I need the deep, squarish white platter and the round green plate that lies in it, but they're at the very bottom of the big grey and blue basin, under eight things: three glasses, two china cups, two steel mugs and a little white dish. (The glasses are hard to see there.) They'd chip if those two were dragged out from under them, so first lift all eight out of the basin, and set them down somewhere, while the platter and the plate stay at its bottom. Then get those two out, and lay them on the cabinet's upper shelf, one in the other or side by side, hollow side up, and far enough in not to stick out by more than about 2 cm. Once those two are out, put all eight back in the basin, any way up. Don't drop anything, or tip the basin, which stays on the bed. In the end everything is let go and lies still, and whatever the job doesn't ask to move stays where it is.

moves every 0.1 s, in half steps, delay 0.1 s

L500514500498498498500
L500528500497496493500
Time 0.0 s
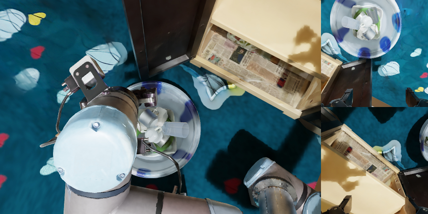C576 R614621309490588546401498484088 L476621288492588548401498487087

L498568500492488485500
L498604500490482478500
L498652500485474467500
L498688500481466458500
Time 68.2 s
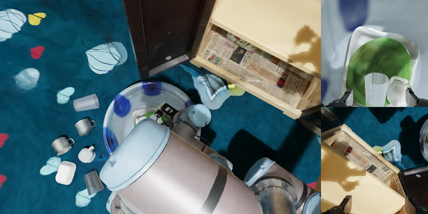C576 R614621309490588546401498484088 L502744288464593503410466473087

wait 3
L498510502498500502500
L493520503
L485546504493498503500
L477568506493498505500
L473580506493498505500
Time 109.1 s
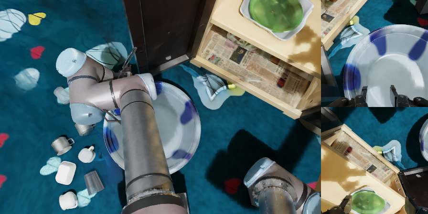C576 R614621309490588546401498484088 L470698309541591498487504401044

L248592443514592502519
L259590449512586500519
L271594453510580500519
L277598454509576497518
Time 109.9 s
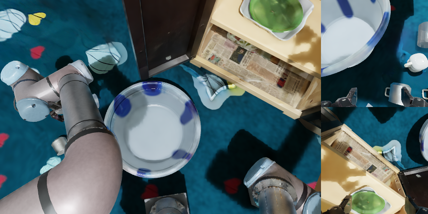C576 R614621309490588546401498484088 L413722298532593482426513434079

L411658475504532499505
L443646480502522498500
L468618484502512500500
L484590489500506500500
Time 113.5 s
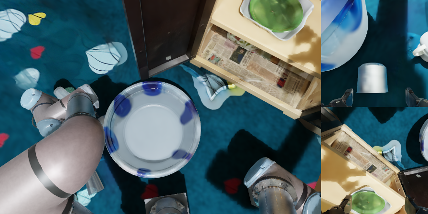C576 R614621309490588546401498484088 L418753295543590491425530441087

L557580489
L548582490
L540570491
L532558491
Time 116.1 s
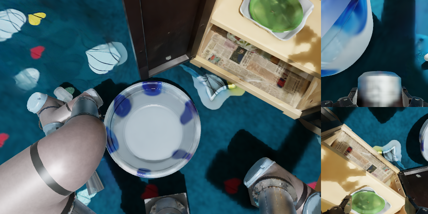C576 R614621309490588546401498484088 L423752295545589492426532441073

L502262500502512502490
L516260499502514502490
L551292498502516500490
L579324499502516500490
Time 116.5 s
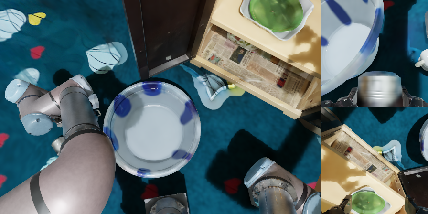C576 R614621309490588546401498484088 L422725295544589490423532444073

L625378491500518500490
L663424481500520500490
L694458458500522500490
L711480438500522500490
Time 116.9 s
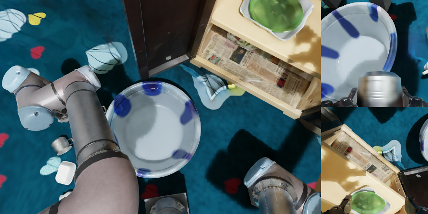C576 R614621309490588546401498484088 L435708294543589486419532450073

L715502419502524500490
L715520405500522500490
L702554396500522500490
L691584392500520500490
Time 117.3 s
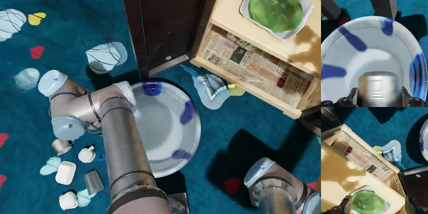C576 R614621309490588546401498484088 L461707286542589482415532459073

L672620393500518500490
L655646396500516498490
L641666400500514498490
L630676402500514498490
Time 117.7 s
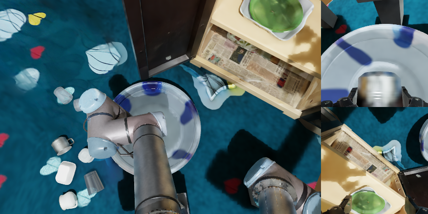C576 R614621309490588546401498484088 L483721274540589479412532466073

L614674414500512498490
L599668421500510500490
L571654443500506500490
L545642459
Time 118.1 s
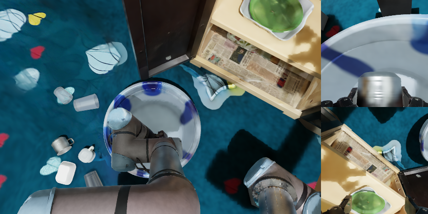C576 R614621309490588546401498484088 L497742264539589477410532471073

L526626476
L513614486
L508590491
L503570494
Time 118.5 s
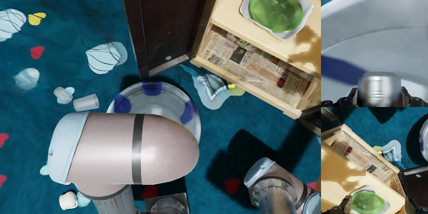C576 R614621309490588546401498484088 L501758260539589477410532472073

L502544498
L502526500
L502514500
L502506500
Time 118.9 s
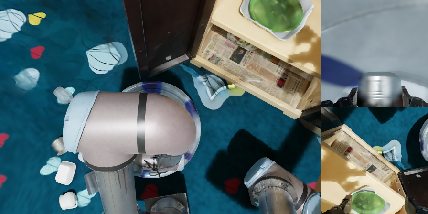C576 R614621309490588546401498484088 L501765259539589477410532472073

hold
hold
hold
hold
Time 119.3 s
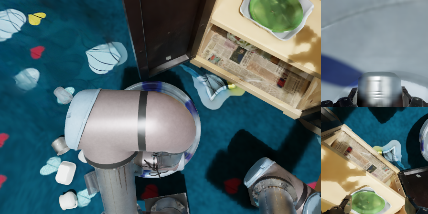C576 R614621309490588546401498484088 L501765259539589477410532472073

L500498500500500500514
L500498500500500500513
L500498500500500500513
L498498500500500500513
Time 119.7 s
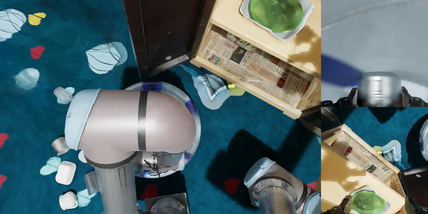C576 R614621309490588546401498484088 L502765260539589477410532471075

L500498502500500500509
L498500500
L500500500
hold
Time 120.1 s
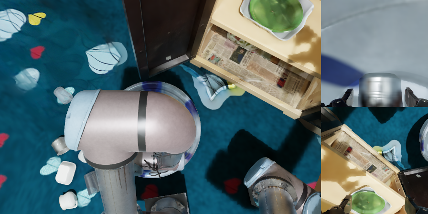C576 R614621309490588546401498484088 L502765260539589477410532471086

hold
L493488505
L488476508
L470440511502502500500
L455408515
L430368504506506503500
L410336495507510505500
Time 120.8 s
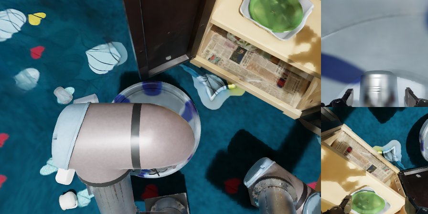C576 R614621309490588546401498484088 L498759261539589477410532472086

L393314484511512508500
L382302476510514510500
L368304467512516510500
L354308463514518513500
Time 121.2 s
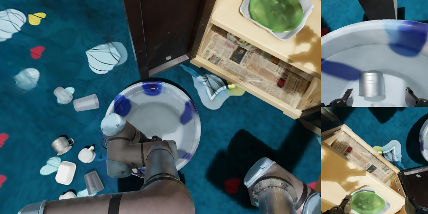C576 R614621309490588546401498484088 L486738260535591479408531477086

L333330458516520513500
L317348453518522515500
L298382450519526517500
L284410445519528519500
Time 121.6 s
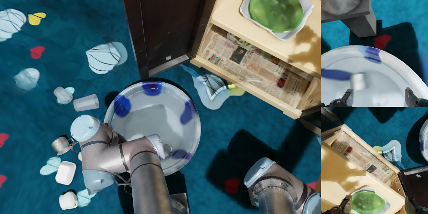C576 R614621309490588546401498484088 L467717256529594482405527487086

L272446445521530522500
L266472444521530522500
L264506444519530521500
L264532444519530521500
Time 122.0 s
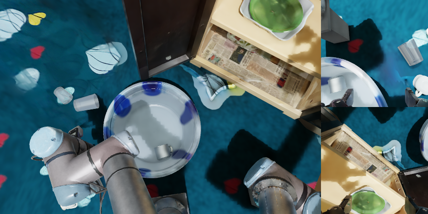C576 R614621309490588546401498484088 L440709250519597488402519501086

L272566445517528521500
L281594449515526519500
L301628452513524518500
L317654457511522516500
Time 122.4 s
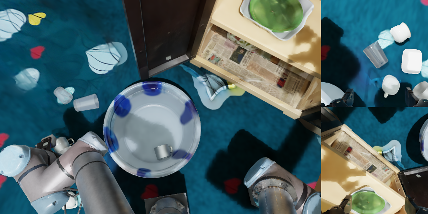C576 R614621309490588546401498484088 L412715244509599494401510514086

L340664461510518514500
L358666464508516512500
L387650471507512509500
L409634476505510507500
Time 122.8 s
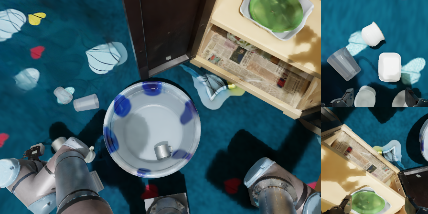C576 R614621309490588546401498484088 L392734240503600498403503522086

L440606484503508505500
L463582490501504504500
L481554495
L490534496
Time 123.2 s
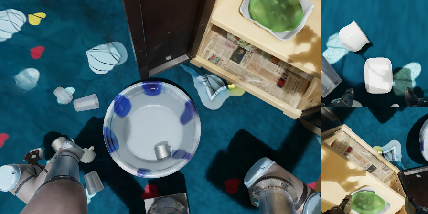C576 R614621309490588546401498484088 L383747238500600500403500526086

L496520499
L498512500
L500506500
L500504500
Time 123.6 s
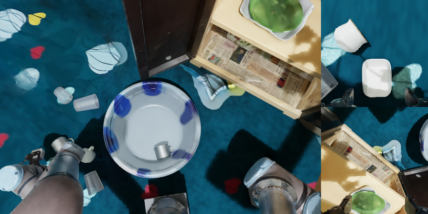C576 R614621309490588546401498484088 L383750237500600500403500526086

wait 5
L500510500
L500520498500498500500
L498546498500494500500
L499570496500492498500
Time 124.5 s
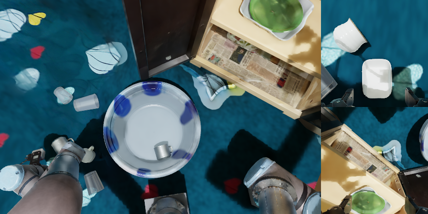C576 R614621309490588546401498484088 L383751237500600500403500525086

L499582496500492500500
L499588496500494500500
L500588498
L500586498
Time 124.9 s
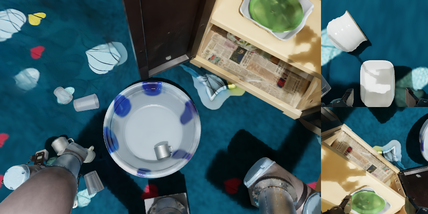C576 R614621309490588546401498484088 L382760237500600500403500523086

L500572498
L500558498
L500538500
L500522500
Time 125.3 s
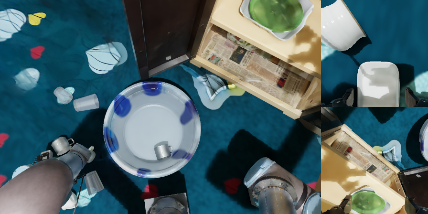C576 R614621309490588546401498484088 L382770237500600500402500522086

L500510500500500500460
L500502500500500500460
L500498500500500500460
hold
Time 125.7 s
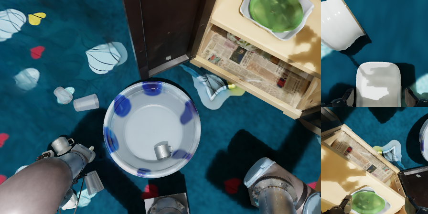C576 R614621309490588546401498484088 L382771237500600500402500522080

L502492498500500498460
L502492498500500498460
L500492498500500500460
L500492500
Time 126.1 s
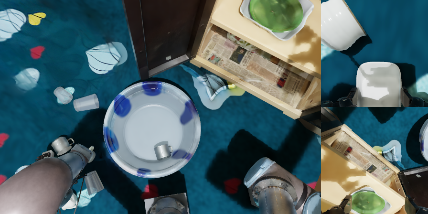C576 R614621309490588546401498484088 L383771237500600499402500522074

L500494500
L500496500
hold
hold
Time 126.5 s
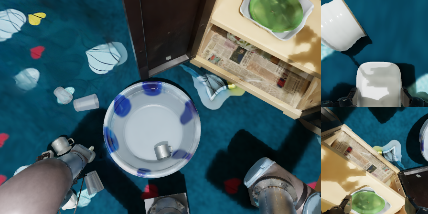C576 R614621309490588546401498484088 L383770237500600500402500522074

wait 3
L500486500
L500472500
L510434504500498500490
L519400507500496498490
L544358518500490498490
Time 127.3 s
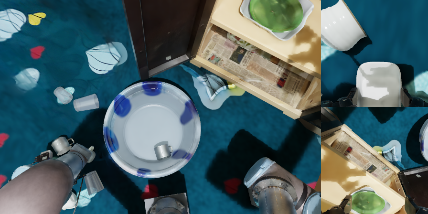C576 R614621309490588546401498484088 L383767237500600500402500522074

L565328525500486498490
L585308535500482500490
L597296539500480500490
L612296543500478500490
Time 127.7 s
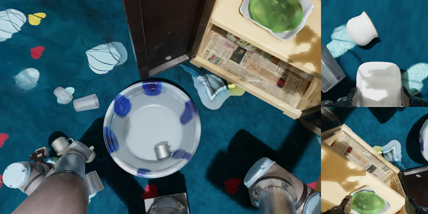C576 R614621309490588546401498484088 L389747240500600500401500517074

L622300547500476500490
L643318555500472500490
L658334559500468500490
L681366569500464500490
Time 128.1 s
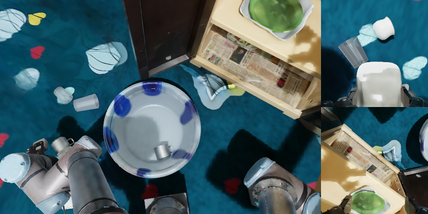C576 R614621309490588546401498484088 L403723246500600500400500507074

L696392576500462500490
L709430582500460498490
L717458583500458498490
L721494586500458498490
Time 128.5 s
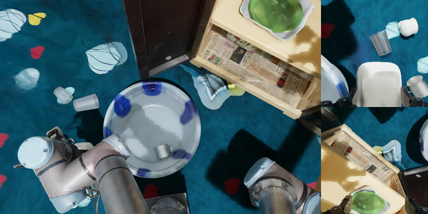C576 R614621309490588546401498484088 L426709256500600500400500491074

L721522586498458500490
L713558583498460500490
L705584581498462500490
L689620572500464500490
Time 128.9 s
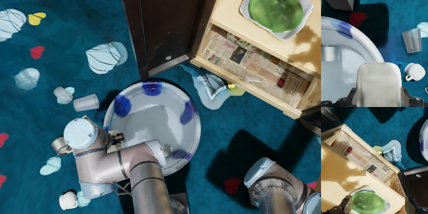C576 R614621309490588546401498484088 L452710267500600500404500474074

L673646566500468500490
L656670559500472500490
L645684553500474500490
L625684543498478500490
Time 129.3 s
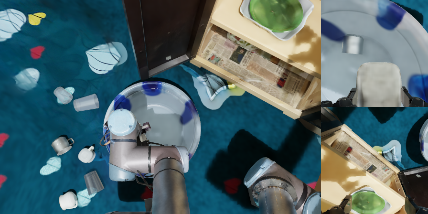C576 R614621309490588546401498484088 L474726276500600500408500461074

L607678536498482500490
L575664523498488500490
L548650514498492500490
L528634505
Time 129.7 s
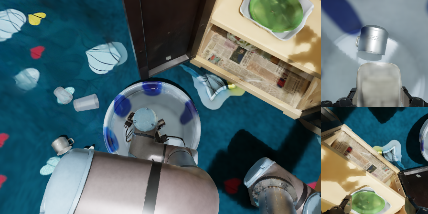C576 R614621309490588546401498484088 L487748281500600500412500453074

L514620502
L506594499
L504574499
L502548498
